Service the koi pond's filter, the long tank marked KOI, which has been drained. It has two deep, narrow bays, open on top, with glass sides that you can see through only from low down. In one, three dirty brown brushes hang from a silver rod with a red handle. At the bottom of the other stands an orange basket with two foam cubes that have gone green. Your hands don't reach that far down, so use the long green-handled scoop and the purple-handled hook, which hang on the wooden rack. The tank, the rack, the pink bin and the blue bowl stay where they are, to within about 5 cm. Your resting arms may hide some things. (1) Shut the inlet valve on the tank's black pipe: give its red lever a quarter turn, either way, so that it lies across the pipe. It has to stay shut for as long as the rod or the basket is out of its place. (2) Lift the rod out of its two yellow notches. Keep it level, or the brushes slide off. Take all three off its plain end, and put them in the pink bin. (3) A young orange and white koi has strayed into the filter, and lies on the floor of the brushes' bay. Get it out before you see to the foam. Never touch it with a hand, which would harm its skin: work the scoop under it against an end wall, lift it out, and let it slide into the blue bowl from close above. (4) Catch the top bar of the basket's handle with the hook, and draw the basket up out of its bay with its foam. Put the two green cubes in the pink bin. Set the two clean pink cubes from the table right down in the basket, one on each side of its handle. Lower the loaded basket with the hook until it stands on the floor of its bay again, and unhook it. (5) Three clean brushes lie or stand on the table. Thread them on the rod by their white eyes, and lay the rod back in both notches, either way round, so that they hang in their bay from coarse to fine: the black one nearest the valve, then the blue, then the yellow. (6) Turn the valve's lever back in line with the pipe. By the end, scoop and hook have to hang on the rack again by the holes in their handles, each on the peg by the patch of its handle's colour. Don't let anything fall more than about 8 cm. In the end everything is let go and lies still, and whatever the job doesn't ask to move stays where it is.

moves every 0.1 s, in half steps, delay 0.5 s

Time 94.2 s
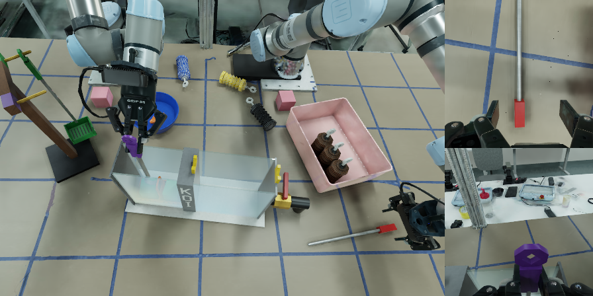C560 R459625315492557418400500510023 L634672288492599509480490597074

R506466500
R504452501
R502442499
R502418499
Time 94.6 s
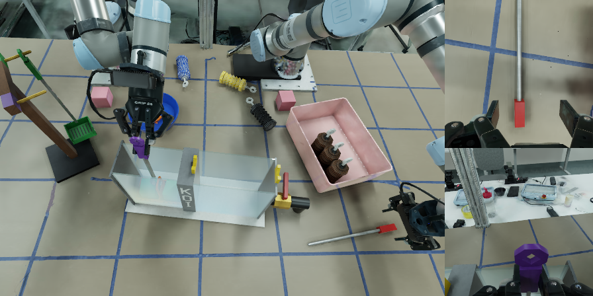C560 R463625314492557418400501510023 L634672288492599509480490597074

R500396500
R501376502
R501364502
R501358502
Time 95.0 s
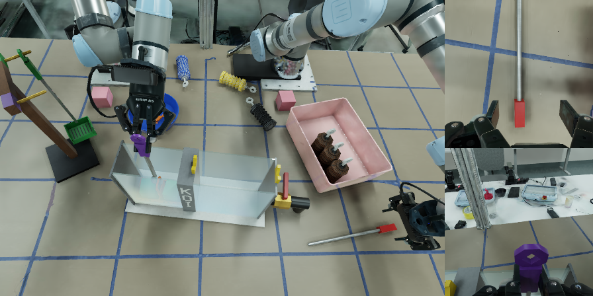C560 R464621314492557418400500510023 L634672288492599509480490597074

R501356502
R501356502
R501356502
R501354502
